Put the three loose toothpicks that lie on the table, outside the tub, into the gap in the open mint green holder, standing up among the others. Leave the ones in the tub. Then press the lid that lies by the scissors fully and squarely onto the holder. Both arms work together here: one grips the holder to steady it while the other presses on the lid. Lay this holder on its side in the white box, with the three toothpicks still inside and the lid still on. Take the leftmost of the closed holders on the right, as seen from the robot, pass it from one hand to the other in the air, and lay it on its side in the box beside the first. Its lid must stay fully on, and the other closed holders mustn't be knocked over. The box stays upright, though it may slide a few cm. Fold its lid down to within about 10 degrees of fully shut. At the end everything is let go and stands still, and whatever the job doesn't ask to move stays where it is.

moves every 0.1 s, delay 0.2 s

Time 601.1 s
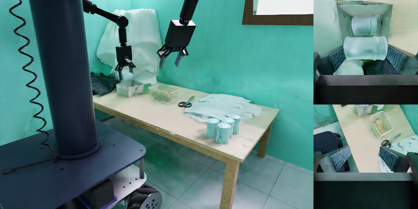C520 R515545490476586544588500547070 L450589593504600504431505428076

L501524500
L502521499
L502518499
L501516499
L501514499
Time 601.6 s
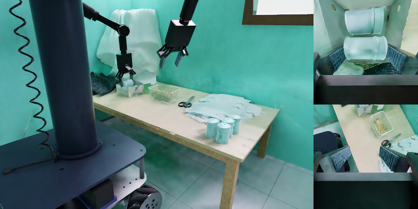C520 R515545490476586544588500547070 L450600595504600504431506428076

L501511499
L501509499
L500505500500501500514
L501502500500501500509
L501500500500500500508
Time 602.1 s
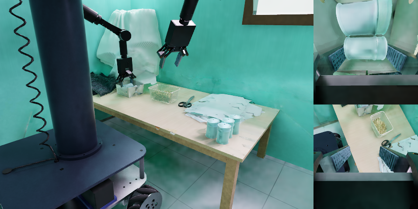C520 R515545490476586544588500547070 L450605594504600504430506429077

hold
hold
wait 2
L500494500
L499487499
L498480500
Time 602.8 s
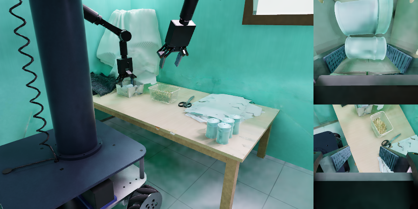C520 R515545490476586544588500547070 L451605594504600504430505429082

L498475501
L499470501
L500467501
L513473499502502498500
L525480496504505496500
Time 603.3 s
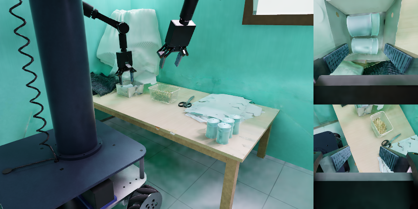C520 R515545490476586544588500547070 L451591593504600503430505429082

L541490491506507493495
L553496489507509491495
L557498486507510490495
L557498485508509490491
L551497487507509490494
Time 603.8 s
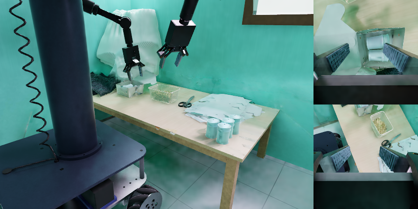C520 R515545490476586544588500547070 L473585589518597513423522440076

L546497486506509491495
L532498491505506493500
L522498493503504495500
L510499497
L504500498
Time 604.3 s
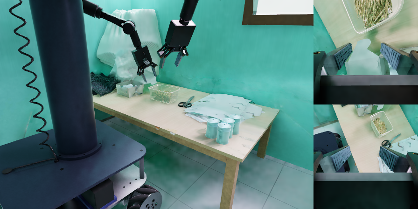C520 R515545490476586544588500547070 L493584585533592520421539453069

hold
hold
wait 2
L502506502500499500500
L505511505501497499500
L507514504
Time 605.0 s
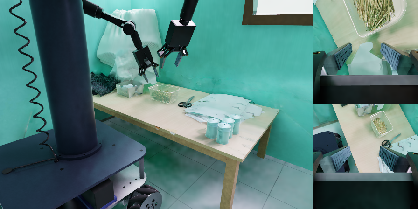C520 R515545490476586544588500547070 L494585585534592520421540453069

L507516503
L507515502500499499500
L507514501
L505510501
L504506499
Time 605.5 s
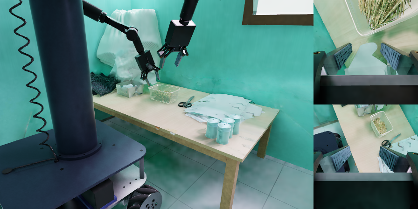C520 R515545490476586544588500547070 L497593588535591523423541452069

L502503499500500500460
L501501499500500500460
L500500500500500500460
L500500500500500500460
L500500500500500500479
